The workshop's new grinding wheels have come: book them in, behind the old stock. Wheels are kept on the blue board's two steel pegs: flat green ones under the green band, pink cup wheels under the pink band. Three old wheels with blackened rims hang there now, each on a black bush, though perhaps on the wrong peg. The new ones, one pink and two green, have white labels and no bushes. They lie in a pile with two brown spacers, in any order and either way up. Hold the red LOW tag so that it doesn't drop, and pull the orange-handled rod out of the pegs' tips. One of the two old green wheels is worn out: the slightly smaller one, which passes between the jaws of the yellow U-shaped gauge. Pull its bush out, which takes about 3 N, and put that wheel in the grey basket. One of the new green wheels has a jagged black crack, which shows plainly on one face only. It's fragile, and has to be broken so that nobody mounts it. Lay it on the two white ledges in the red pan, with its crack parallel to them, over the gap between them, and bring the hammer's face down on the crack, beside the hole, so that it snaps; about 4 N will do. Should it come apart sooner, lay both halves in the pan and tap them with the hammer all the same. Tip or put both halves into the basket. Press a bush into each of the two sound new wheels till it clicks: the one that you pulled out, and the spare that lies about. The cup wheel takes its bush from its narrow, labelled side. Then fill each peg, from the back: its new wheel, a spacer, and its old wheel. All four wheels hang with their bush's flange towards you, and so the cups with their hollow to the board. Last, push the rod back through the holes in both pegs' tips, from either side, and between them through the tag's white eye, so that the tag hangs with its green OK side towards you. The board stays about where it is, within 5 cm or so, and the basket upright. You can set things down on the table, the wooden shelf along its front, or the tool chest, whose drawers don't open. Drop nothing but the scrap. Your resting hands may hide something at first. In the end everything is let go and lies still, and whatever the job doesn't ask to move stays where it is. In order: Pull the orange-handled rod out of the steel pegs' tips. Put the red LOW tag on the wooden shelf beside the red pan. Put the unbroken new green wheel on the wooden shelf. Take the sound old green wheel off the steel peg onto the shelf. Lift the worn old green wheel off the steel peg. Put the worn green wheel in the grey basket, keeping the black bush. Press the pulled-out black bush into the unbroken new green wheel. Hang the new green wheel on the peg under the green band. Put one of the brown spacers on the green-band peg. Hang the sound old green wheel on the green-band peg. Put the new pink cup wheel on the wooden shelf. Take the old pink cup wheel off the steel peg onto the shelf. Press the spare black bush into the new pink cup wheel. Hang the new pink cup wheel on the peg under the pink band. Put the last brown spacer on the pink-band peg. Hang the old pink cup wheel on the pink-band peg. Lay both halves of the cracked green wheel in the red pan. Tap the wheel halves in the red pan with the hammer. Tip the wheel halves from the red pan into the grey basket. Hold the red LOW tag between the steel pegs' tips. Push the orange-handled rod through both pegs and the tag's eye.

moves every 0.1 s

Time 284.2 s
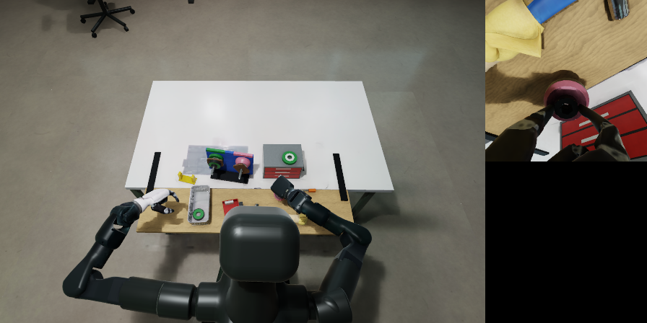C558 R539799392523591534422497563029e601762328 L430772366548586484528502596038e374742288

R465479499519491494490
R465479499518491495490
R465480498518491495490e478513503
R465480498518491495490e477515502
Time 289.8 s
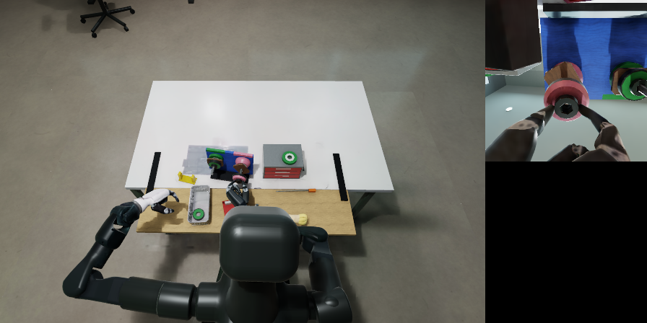C558 R494786401519498598402500519029e569776331 L430772366548586484528502596038e374742288

R502501506
R502500506500500500490
R502500504
R501502502
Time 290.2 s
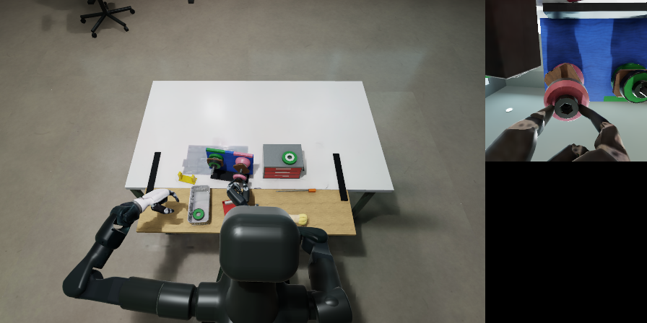C558 R495786402519498598402500519029e569776330 L430772366548586484528502596038e374742288

R501502501
R501502501
R501502501
R501502501
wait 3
R501500507
R501500512
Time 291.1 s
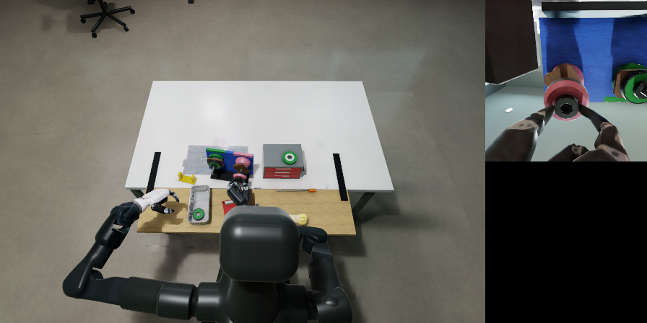C558 R495786403518498598402499518029e569776330 L430772366548586484528502596038e374742288

R501499513
R501499508
R500499507e496504496
R500499507e496506495
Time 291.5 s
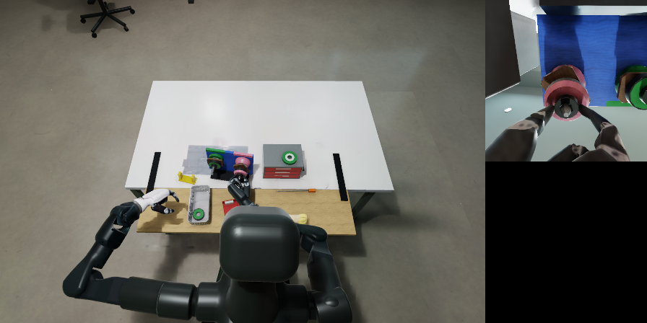C558 R496786408519498598402501519029e568775331 L430772366548586484528502596038e374742288

R500499507
R500499506
R500498507501500501490
R500498506
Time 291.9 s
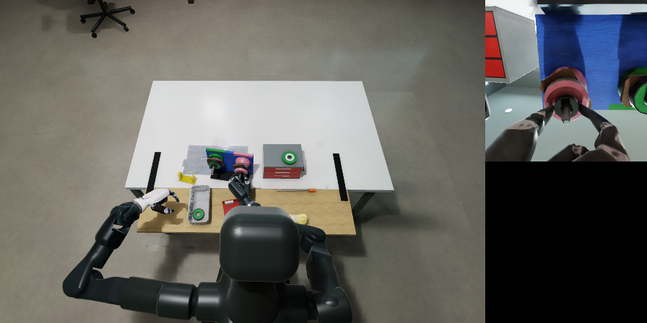C558 R496786411519498598402500519029e567776331 L430772366548586484528502596038e374742288

R500499503501500500520
R499499501501500500520
R499499500500500500515
R499499499500500500505
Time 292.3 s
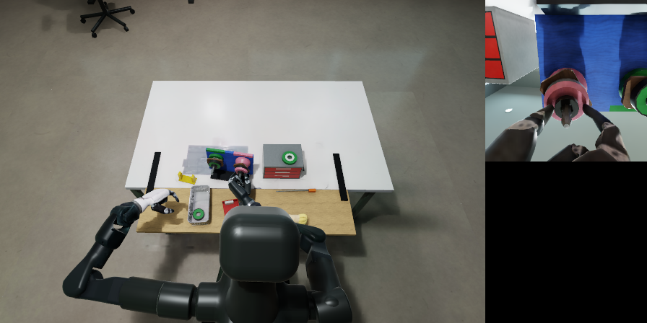C558 R496786411519498598402500519036e566776331 L430772366548586484528502596038e374742288

R499498499
R499498500
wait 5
R500499496
R499500492
R498500482
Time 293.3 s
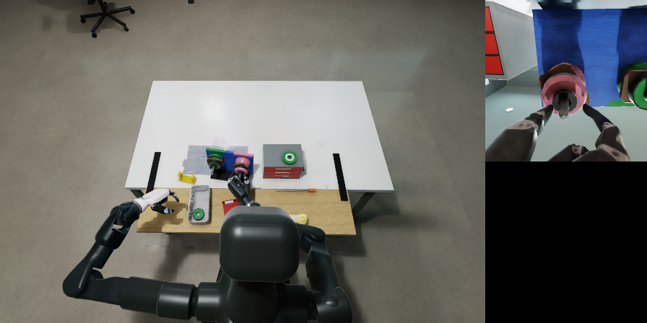C558 R495784410519497598402499519036e566776331 L430772366548586484528502596038e374742288

R498502473
R501501473497501503500
R505499477494504505500
R512493491490507508500
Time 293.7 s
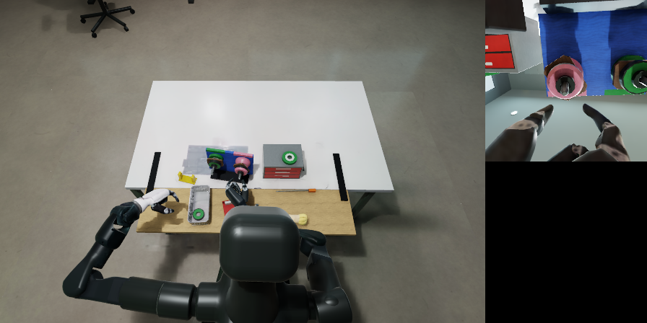C558 R494782400522503597403495522036e567779328 L430772366548586484528502596038e374742288

R515489501488508510500
R519486509488510511509
R520487511488510511509
R521491513488510511510
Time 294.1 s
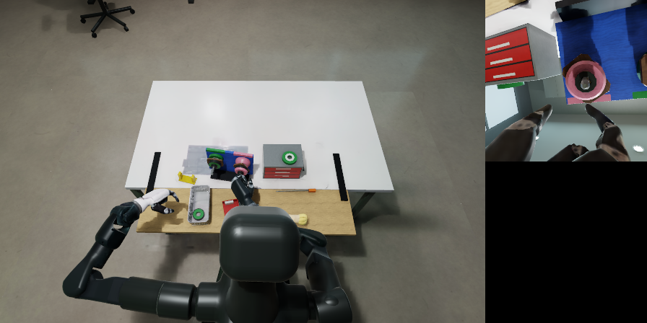C558 R502779403533525591408485537043e567778328 L430772366548586484528502596038e374742288

R522493514488510512508
R523495514488510512509
R523495514488510511508
R523495514488510511510
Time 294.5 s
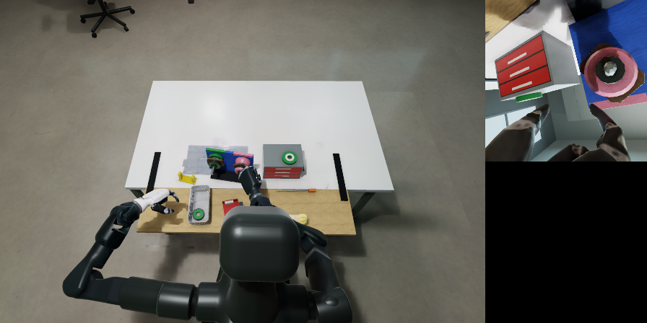C558 R510778407538544581417478551050e567777329 L430772366548586484528502596038e374742288

R523495515488510511508
R523495515488510511509
R524495515488510510508
R524495516488510510510
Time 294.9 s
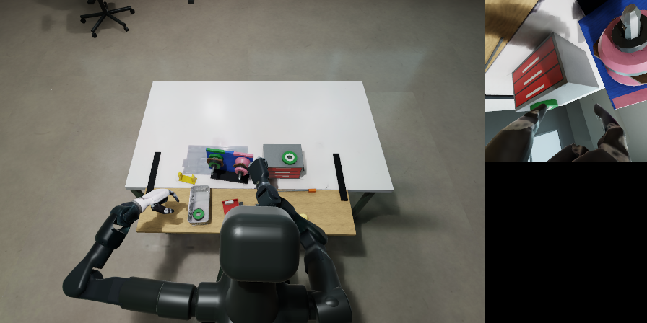C558 R520776413539565565430475567060e566774333 L430772366548586484528502596038e374742288

R524495516488510511508
R524494516488510511510
R524494516488511511508
R525493516488511511510
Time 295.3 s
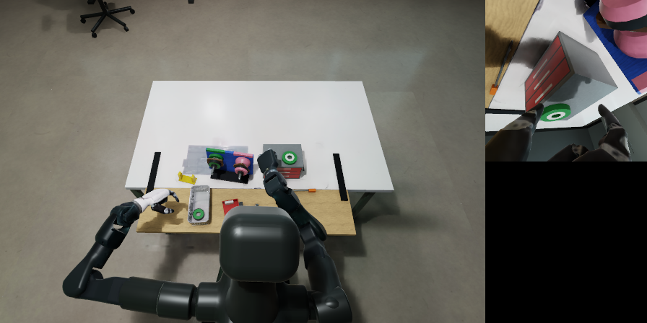C558 R528775418534582546444478580069e565769337 L430772366548586484528502596038e374742288

R525493516488511511508
R526493517488511511509
R525493517488510511507
R526492517488511511508
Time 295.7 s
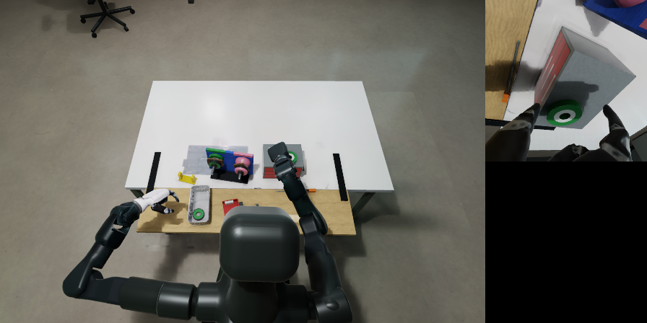C558 R537774423525593527459485590078e566761341 L430772366548586484528502596038e374742288

R526492516488511511506
R524496515488510511500
R522498514489509509500
R516499510492507506500
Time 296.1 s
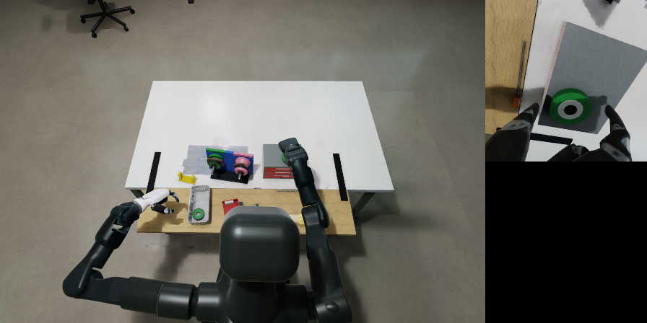C558 R545775428514599508472496596080e566752346 L430772366548586484528502596038e374742288

R512499508495506505500
R509501507496505505500
R508502506495504505500
R508503505496504504500
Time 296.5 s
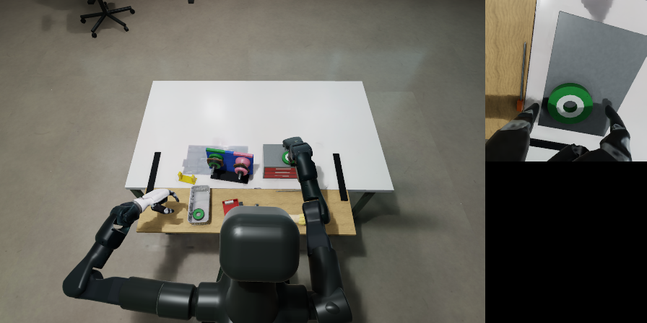C558 R548776430507600501478501598080e566747348 L430772366548586484528502596038e374742288

R508501505497504503500
R506501505497503504500
R507501505497503504500
R507500504497503503500
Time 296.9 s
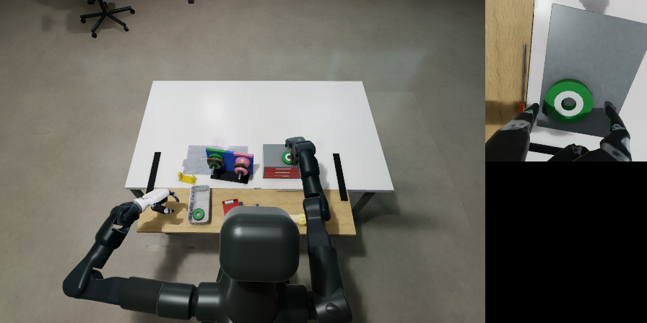C558 R551778431502600496483504598080e565743349 L430772366548586484528502596038e374742288

R504499502
R501497501
R500498501
hold
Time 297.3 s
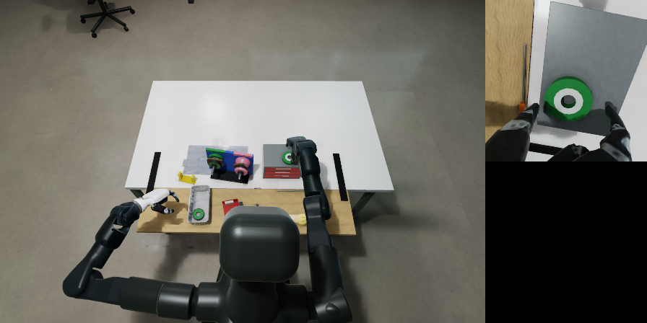C558 R551777432501600495484505599080e565741349 L430772366548586484528502596038e374742288

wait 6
R501503500
R502506500
R502510500500500500496
R502512499
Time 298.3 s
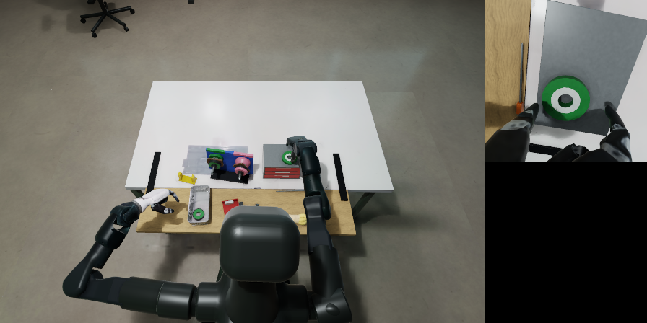C558 R551778432501600497484503599080e566741349 L430772366548586484528502596039e374742288

R502513498
R501513498
R500511498
R500511498499499499500
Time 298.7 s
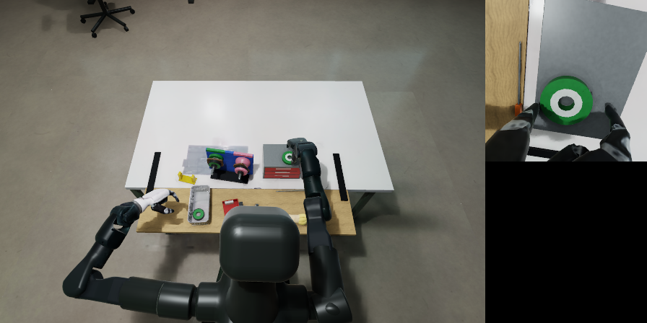C558 R552781432501600497484503599080e566743349 L430772366548586484528502596039e374742288

R500509499
R500508499
R500507499
R500506499500500499494
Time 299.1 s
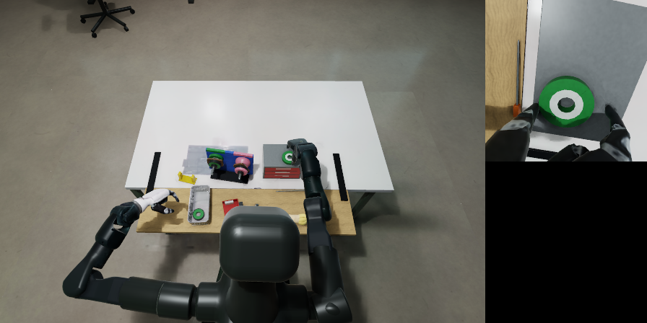C558 R553782432501600497484504599079e566743349 L430772366548586484528502596039e374742288

R500505498499500499494
R501504498499500499492
R500502499500500499495
hold
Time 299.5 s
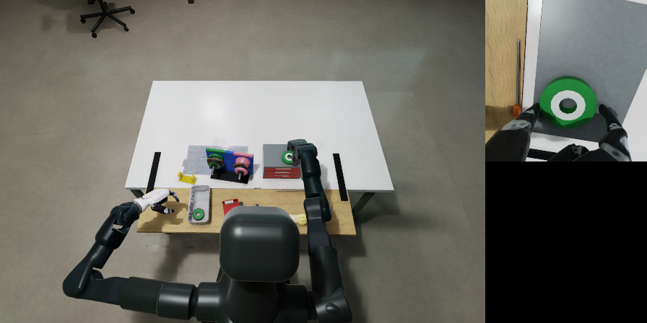C558 R553783432502600496484504599071e566743349 L430772366548586484528502596039e374742288

R500503499
R500502499
hold
R500501500500500500494
R500501500500500500494
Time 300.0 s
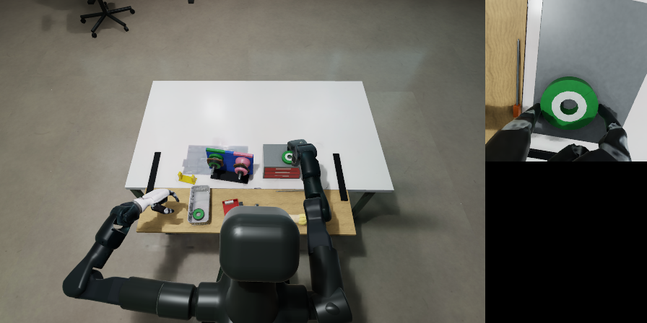C558 R553784432502600496483504599068e566744349 L430772366548586484528502596039e374742288

R500500500500500500488
R500500500500500500488
R500500500500500500494
R500500500500500500494
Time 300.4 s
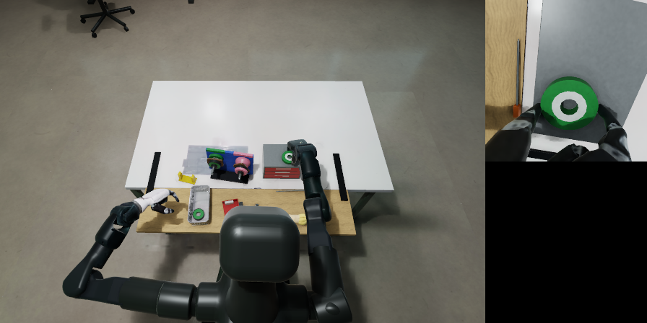C558 R553784432502600496483504599067e566744349 L430772366548586484528502596039e374742288

R500500500500500500494
R500500500500500500504
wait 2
R500495500
R500490500
R500481498499500502500
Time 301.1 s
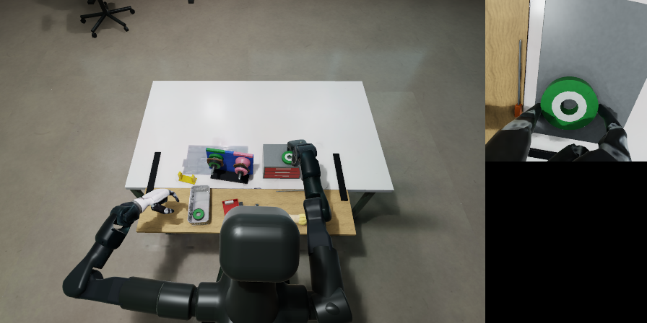C558 R553783431502600495483506598067e566743349 L430772366548586484528502596039e374742288

R500475496498501504500
R500477491496501508500
R501482486494501512500
R504491481492502515500
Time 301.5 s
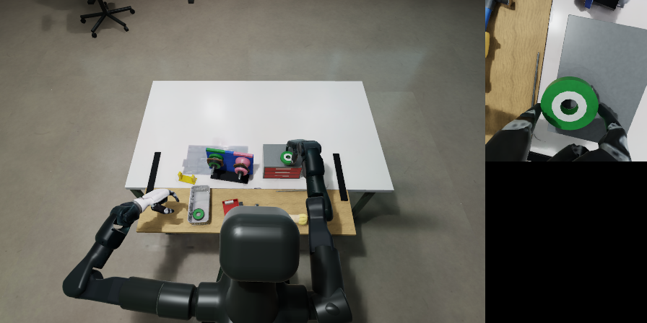C558 R550777427493599488482510598067e568742349 L430772366548586484528502596039e374742288

R505497479491503516500
R507503477489503516500
R506504476488502517500
R506502476489502517500
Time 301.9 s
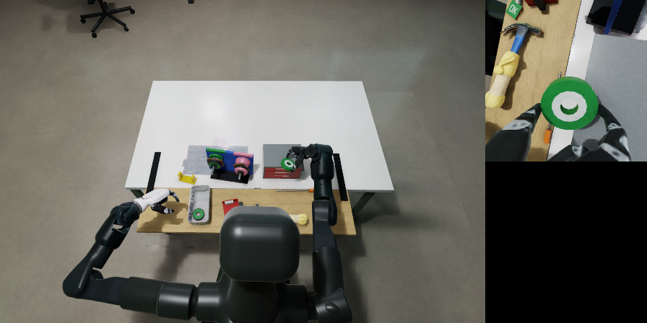C558 R548775416465590473479520596067e574746347 L430772366548586484528502596039e374742288

R506501476489503517500e541506490
R517505477489504512500
R518506477489504512500
R514505476489503514500
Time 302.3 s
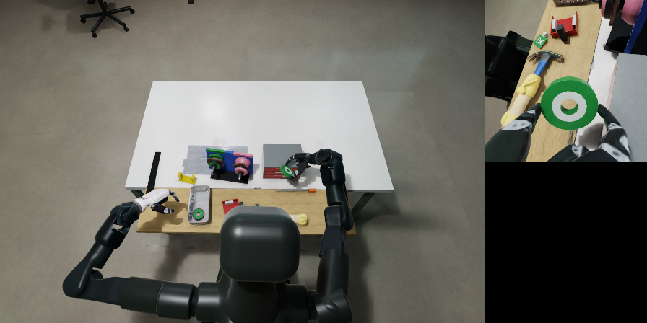C558 R548775407445574462475529593067e587749342 L430772366548586484528502596039e374742288

R512505475488503514500
R511505475488503515500
R510505475489502515500
R509506474488502515500
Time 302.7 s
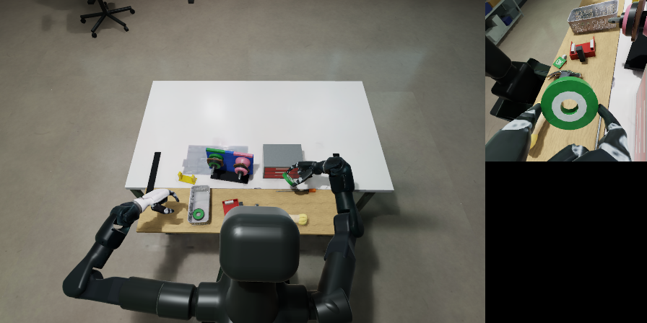C558 R549774397429553454469536588067e595753337 L430772366548586484528502596039e374742288

R508506474488502515500
R508507474488502515500
R507507473488502515500
R506507474488502514500
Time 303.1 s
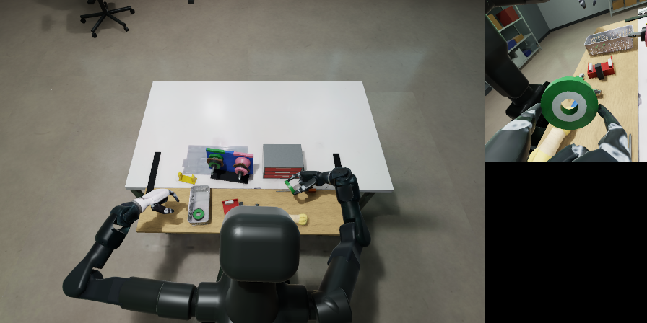C558 R550775388419528449462541583067e601759330 L430772366548586484528502596039e374742288

R506506477489502513500
R505505483492501510500
R504504486494501508500
R503501487495501507500e513503488
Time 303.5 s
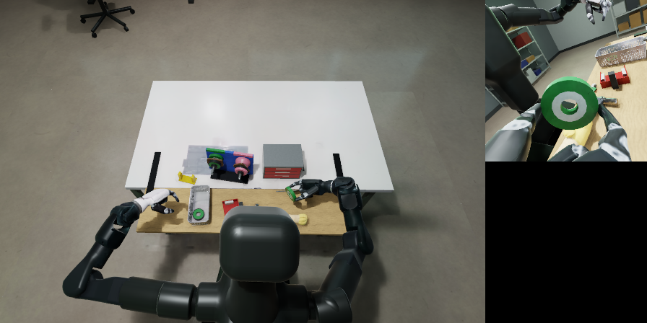C558 R551777382416513448458543580067e604764325 L430772366548586484528502596039e374742288

R502500489495501507500e513500490
R505503491496501504500
R505502493497501504500
R503500493497501505500
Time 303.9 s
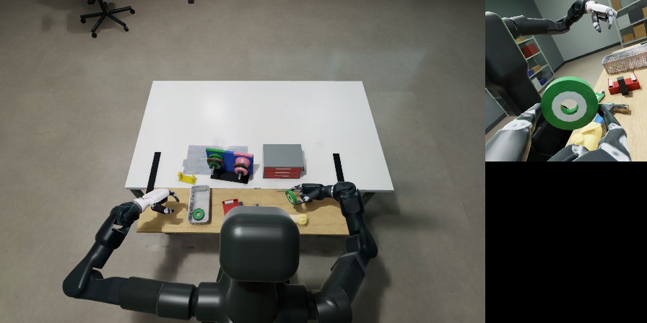C558 R551777378415503448454544577067e607765321 L430772366548586484528502596039e374742288

R501499493497501505500e510498493
R501500494497501504500e511494495
R504502497
R505499500
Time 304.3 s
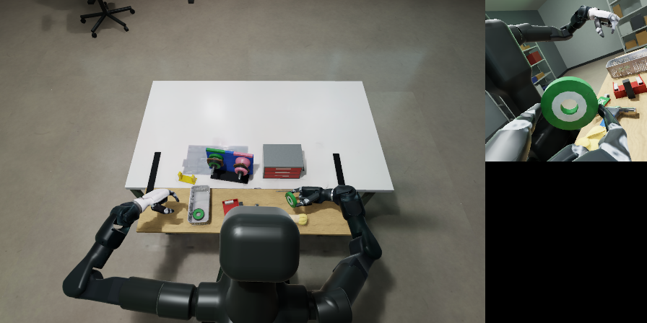C558 R551777376414496448453545575067e609764319 L430772366548586484528502596039e374742288

R502497501
R501497501
R500497501
R500497501
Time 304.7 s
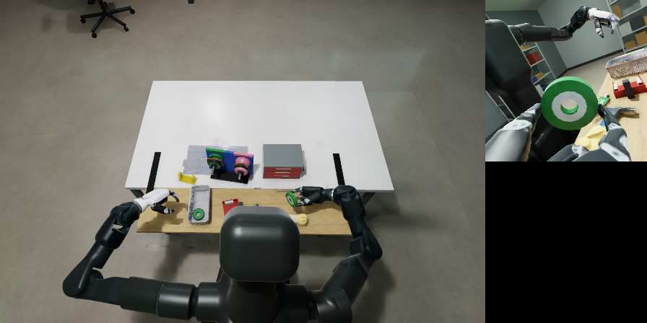C558 R551777376414496449453545576067e610764319 L430772366548586484528502596039e374742288

R500498501
hold
hold
R498496501502499499500
R494492500505497497500
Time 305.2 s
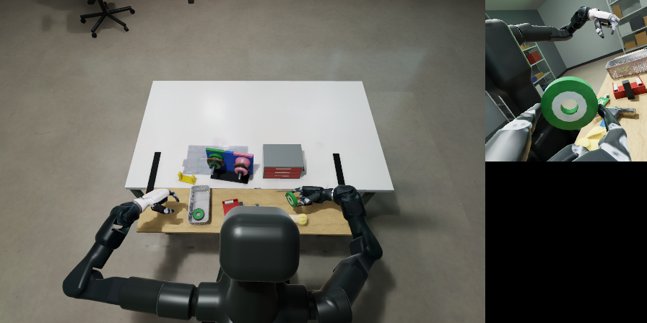C558 R551776376415497448452544576067e610763320 L430772366548586484528502596039e374742288

R487485500509495495500
R482478501513493493500e506476512
R476478501515492492500e504472516
R474480501516491490500
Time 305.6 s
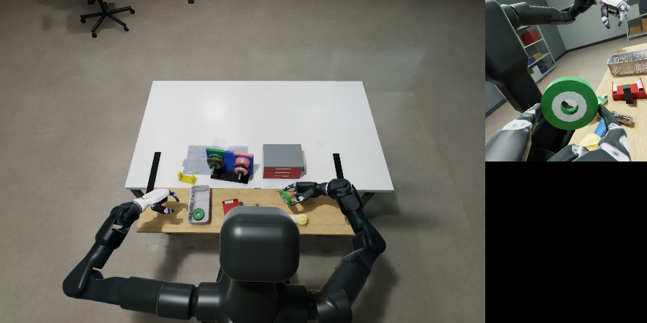C558 R544771376420514442450537578067e611757323 L430772366548586484528502596039e374742288

R470486501517491490500
R465493501517490491500
R462498500516490492500e486481520
R459500499516490492500e484480521
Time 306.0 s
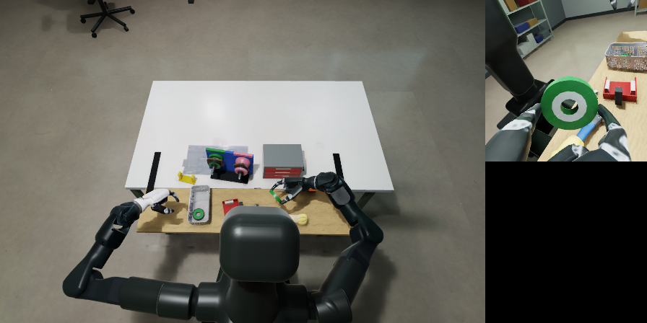C558 R532771376430538439446528579067e608751330 L430772366548586484528502596039e374742288

R461498500516490491500
R461497501517490491500
R459498500516489492500
R458499498516489492500
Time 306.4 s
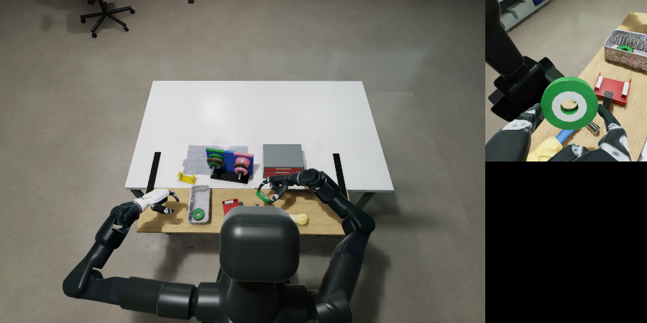C558 R519773377444559442440519577067e600746337 L430772366548586484528502596039e374742288

R457498499516490492500e472481520
R457498498516490492500e471478520
R459498499517489491500
R459497499517489491500
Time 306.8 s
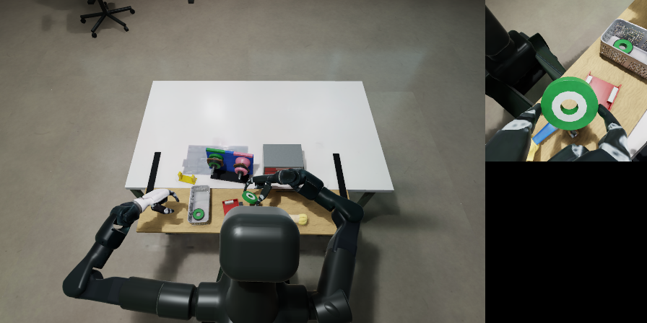C558 R507775377458575449434513574067e592741343 L430772366548586484528502596039e374742288

R459499499516489492500
R460503497516489492500
R467511498516490491500
R472518497516490491500
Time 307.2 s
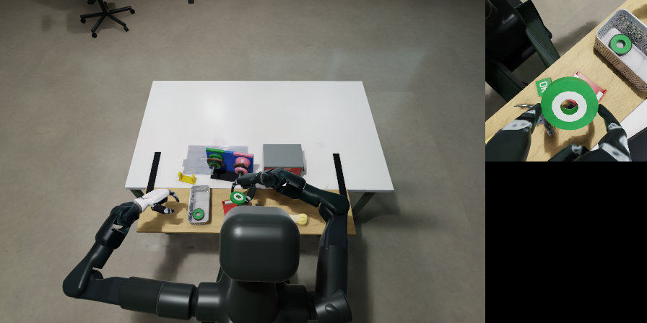C558 R493779378477590464425506566067e579737348 L430772366548586484528502596039e374742288

R478526497515490491500
R482530497515491492500e478499503
R485531497514491492500e480501502
R489527497513492492500
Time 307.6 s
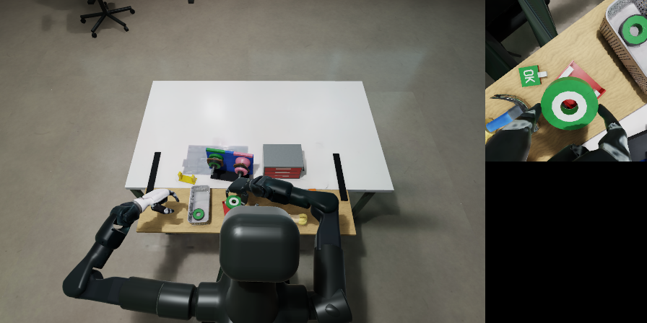C558 R489792378492598481418504558067e571737350 L430772366548586484528502596039e374742288

R489519497509494495500
R491516498507495496500
R492515499507496496500
R494513499506496496500
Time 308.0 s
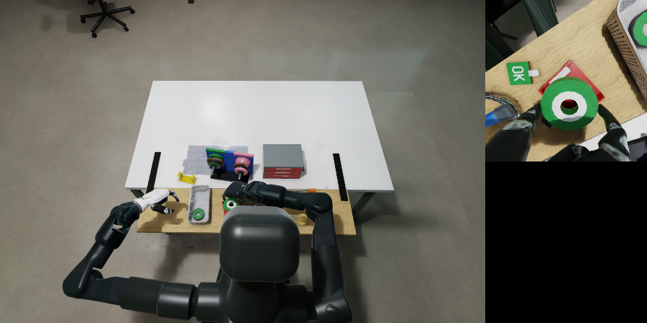C558 R486798377499600491415504552067e567738350 L430772366548586484528502596039e374742288

R494510498505497497500
R495509500504498498500
R496506500503498499500
R497506500503498499500
